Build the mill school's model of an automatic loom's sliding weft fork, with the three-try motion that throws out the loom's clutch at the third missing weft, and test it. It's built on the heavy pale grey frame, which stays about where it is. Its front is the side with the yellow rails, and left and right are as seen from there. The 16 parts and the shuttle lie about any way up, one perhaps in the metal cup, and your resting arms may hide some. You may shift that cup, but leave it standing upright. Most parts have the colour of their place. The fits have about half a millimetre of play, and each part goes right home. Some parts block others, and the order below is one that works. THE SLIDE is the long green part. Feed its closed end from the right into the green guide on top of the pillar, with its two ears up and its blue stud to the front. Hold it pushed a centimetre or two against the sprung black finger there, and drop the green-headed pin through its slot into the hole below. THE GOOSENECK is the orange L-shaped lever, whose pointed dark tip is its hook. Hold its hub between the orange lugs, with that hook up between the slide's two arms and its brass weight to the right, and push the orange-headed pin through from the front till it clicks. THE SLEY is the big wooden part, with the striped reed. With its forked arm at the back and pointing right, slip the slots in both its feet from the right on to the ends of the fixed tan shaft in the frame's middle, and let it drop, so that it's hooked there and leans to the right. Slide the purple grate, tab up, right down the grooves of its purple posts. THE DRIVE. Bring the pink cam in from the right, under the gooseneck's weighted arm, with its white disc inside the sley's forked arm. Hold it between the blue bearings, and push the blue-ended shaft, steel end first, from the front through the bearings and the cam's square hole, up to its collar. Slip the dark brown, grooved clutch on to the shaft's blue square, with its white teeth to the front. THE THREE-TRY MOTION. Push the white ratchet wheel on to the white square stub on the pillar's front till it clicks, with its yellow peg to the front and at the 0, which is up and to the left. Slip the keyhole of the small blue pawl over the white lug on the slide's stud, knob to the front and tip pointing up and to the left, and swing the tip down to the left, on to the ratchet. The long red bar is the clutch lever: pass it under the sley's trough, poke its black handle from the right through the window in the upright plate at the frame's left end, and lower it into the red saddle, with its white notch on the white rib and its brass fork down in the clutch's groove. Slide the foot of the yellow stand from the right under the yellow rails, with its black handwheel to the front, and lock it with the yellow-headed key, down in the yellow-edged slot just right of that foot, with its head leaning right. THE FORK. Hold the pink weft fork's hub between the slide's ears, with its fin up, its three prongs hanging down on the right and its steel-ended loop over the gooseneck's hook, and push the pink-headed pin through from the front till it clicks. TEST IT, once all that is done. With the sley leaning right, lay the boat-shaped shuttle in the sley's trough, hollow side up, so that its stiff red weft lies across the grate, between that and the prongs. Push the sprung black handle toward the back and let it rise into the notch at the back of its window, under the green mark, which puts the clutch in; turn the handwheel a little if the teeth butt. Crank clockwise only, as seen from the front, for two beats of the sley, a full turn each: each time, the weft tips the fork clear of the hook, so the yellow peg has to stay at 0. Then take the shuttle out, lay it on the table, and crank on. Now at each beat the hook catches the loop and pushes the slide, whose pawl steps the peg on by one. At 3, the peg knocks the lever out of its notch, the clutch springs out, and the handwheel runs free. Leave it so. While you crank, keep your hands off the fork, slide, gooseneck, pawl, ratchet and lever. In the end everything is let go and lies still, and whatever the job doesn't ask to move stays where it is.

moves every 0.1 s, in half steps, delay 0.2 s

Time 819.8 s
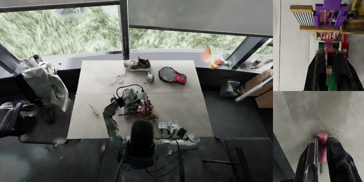C563 R571788311501600503511497599012e593720278 L515747353544590500504499400009e466704319

R449424517520464518490
R441430517520460522490
R442436519520460522490
R442438519522460524490
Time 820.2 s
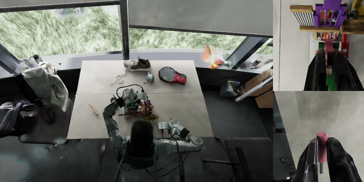C563 R566776312493599511495489599012e593711275 L515747353544590500504499400009e466704319

R443444517522460524490
R445446515520460522490
R443450515520462522490
R449452517522464520490
